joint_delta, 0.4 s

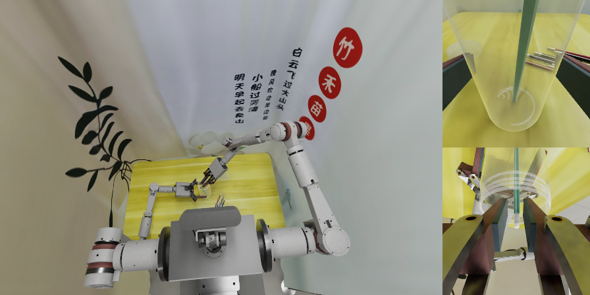R joints 12 101 113 72 -147 -41 -124, 385 58 180, -28 61 -74, -91 -41 0, 17. L joints -84 -93 101 -104 -64 83 78, 384 52 67, 1 -94 -34, -100 -2 0, 77. Camera -81 -24 1352, 51 -3 -86, -8 -100 -1

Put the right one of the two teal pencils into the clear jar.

R513498500503499492505502 L500510503477515508478501
